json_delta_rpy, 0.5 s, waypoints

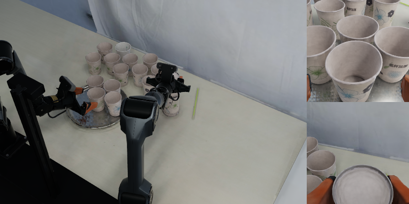R 489 -140 178, 90 23 -38, 25 -97 0, 55. L 293 134 89, 86 -31 -40, -33 -94 1, 95. Camera -496 -666 1215, 59 36 -72, 53 -85 0

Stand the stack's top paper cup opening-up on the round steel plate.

{"right": {"position": {"x": -10.0, "y": 17.5, "z": 26.8}, "rotation": {"roll": 13.1, "pitch": 3.2, "yaw": -1.4}, "grip": 0.49}, "left": {"position": {"x": 0.4, "y": -4.8, "z": 65.0}, "rotation": {"roll": -12.2, "pitch": 3.7, "yaw": 1.7}}}
